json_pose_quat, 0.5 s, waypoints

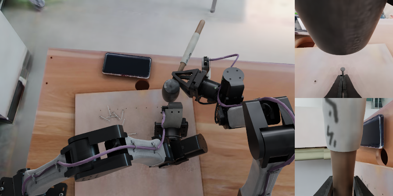R 378 -85 116, 38 91 -18, -6 -18 -98, 21. L 298 -73 31, 92 10 -37, 10 -99 -2, 0. Camera -41 -34 1064, 34 3 -94, 9 -100 0
{"right": {"position": [0.378, -0.085, 0.116], "rotation": [0.625, -0.755, 0.146, -0.131], "gripper": 0.021}, "left": {"position": [0.298, -0.073, 0.031], "rotation": [0.036, -0.827, -0.038, -0.560], "gripper": 0.000}}

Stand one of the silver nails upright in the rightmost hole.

{"right": {"position": [0.375, -0.089, 0.085], "rotation": [0.629, -0.751, 0.136, -0.146], "gripper": 0.000}, "left": {"position": [0.300, -0.072, 0.029], "rotation": [0.037, -0.832, -0.038, -0.553]}}
